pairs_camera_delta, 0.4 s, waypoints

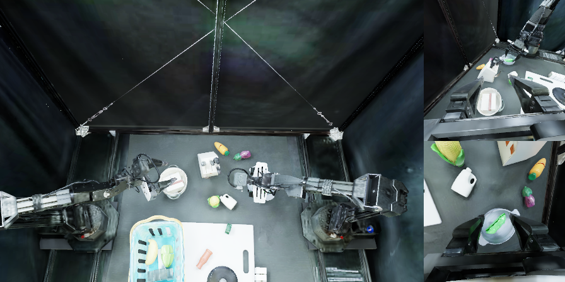R 160 172 1183, -28 16 95, 10 -97 20, 58. L -148 110 1031, 85 -21 48, 44 78 -43, 58. Camera 1210, 4 -45 -89

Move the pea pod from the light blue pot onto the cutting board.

R: position x=+7 y=-3 z=-4 rotation rx=-2.5 ry=+4.8 rz=+4.8 grip=-12
